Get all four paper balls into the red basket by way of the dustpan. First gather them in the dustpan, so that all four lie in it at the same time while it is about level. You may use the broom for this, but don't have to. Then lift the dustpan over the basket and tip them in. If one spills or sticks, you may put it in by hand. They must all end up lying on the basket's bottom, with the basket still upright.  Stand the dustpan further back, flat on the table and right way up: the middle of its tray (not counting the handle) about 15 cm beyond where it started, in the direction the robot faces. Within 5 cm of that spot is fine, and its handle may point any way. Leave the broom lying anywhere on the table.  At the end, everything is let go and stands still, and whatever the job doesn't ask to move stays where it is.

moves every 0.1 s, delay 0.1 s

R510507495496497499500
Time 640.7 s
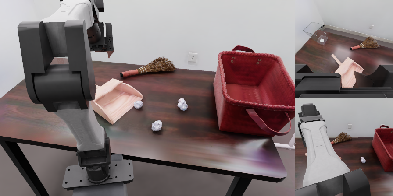C538 R456586414491568573599499513074

R520514491493495498500
R536526483486490496500
R544535477482486495500
R549540476480481495495
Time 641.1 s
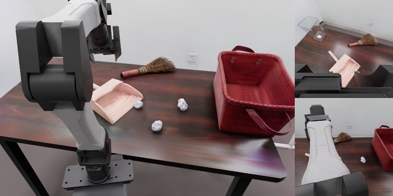C538 R468591409492576565599497516074

R550542479479478495495
R546550483480477496500
R542556487483478496500
R528561495488482498500
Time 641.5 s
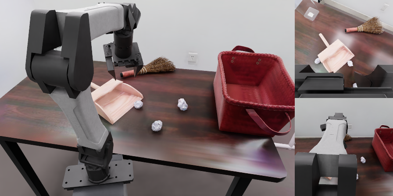C538 R485604403487588545595498531069

R516565499490487499500
R504559498492492501500
R499550493492495503500
R497535490493498503500
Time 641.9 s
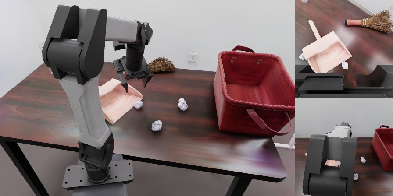C538 R490618406485590541591496541069

R497526490493499503500
R497523489493500503500
R497523489493500503500
R497523489493500503500
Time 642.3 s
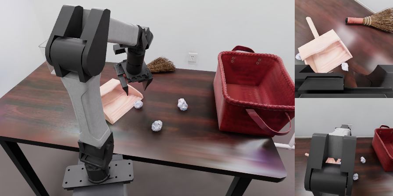C538 R490620407485590541591496542069

R497523488493500503500
R496523488493500503500
R496523487493500503500
R496524488493500503500
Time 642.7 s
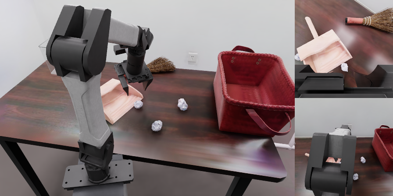C538 R490621407485590541591496542069

R496524488493500503500
R496523487493500503500
R496522486493500503500
R496521487493500503500
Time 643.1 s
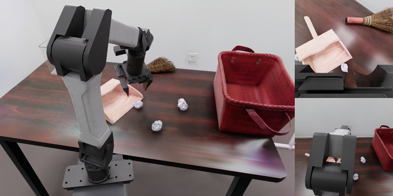C538 R490622407485590541591496542069

R496520487493500503500
R496520487493500503500
R496520488493500503500
R496520488493500503500
R496520488493500503500
R496520488493500503500
R496519488493500503500
R497516489494500503500
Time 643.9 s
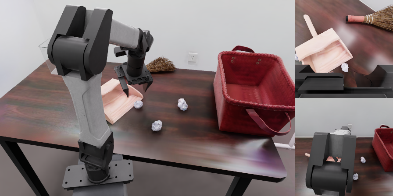C538 R490624406484591538591498542069

R498509493497500502500
R499505495
R499505495
R499505495
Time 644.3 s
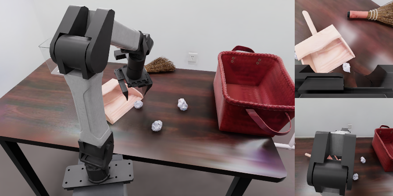C538 R490626405483591537591500542069

R499505495
R499505495
R500505495
R500504495
R500503497
R499503498
R499503498
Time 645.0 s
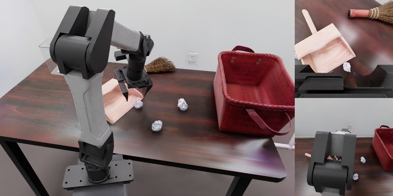C538 R490626404483591537591500542069

R499503498
R500503498
R499502498
R500502498
R500502498
R500502498
R500502498
R500502498
R502512501499500500495
R504521504499500500495
R505530505499500500495
R505532504
R504525503
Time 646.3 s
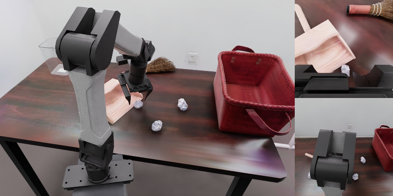C538 R491635406483591537591500542058

R503518502
R502509501499500500460
R501504501500500500460
R501501501500500500460
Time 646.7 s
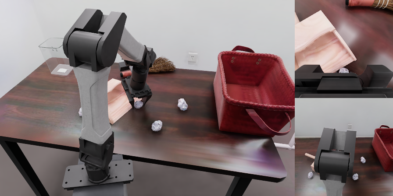C538 R492639407483592536591500542024

R500501500500500501476
R500501500500500500479
R500501500500500500479
R500501500499500500479
